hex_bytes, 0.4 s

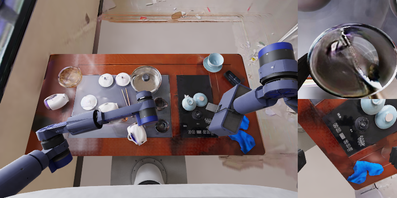R 249 529 104, 0 100 1, 50 -1 87, 82. L -11 717 154, 1 100 0, 26 0 -97, 74. Base. Head 0 72. Camera 780, 0 95 32, 100 0 0

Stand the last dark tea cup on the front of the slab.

8008008008008008000028008018E97FF800801295800800800800800
